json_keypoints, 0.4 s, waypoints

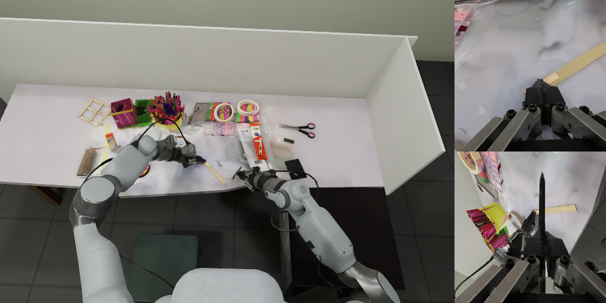R 556 -39 122, 50 58 -64, -75 -7 -65, 8. L 655 103 12, 20 -68 -70, -96 -27 -1, 0. Camera 37 10 1233, 48 0 -88, 4 -100 2
{"right": {"points": [495.6, -108.5, 198.8, 566.2, -38.2, 130.6, 545.5, -40.2, 112.5]}, "left": {"points": [631.8, 185.4, 96.7, 645.7, 100.7, 12.2, 664.9, 106.0, 12.4]}}

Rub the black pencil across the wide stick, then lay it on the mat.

{"right": {"points": [486.1, -63.9, 180.4, 557.3, 14.7, 123.3, 541.9, 16.9, 110.7]}, "left": {"points": [627.2, 185.7, 91.5, 641.2, 101.6, 6.5, 660.4, 107.1, 6.5]}}
